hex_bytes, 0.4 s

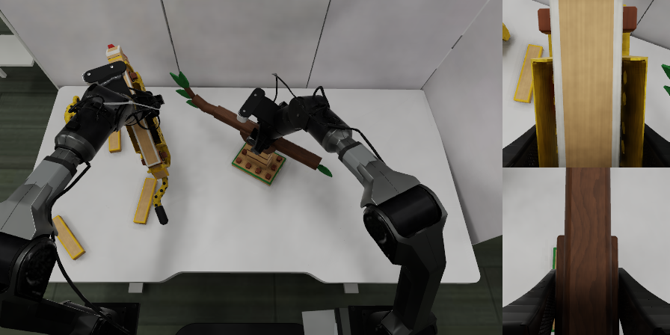R 23 702 431, -44 85 28, 50 -3 87, 41. L -251 624 438, -11 83 55, 93 -11 34, 63. Camera 856, 1 90 43, 100 -2 0

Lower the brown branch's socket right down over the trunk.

7D47F88278057ED804FFF800800800800800800C6A
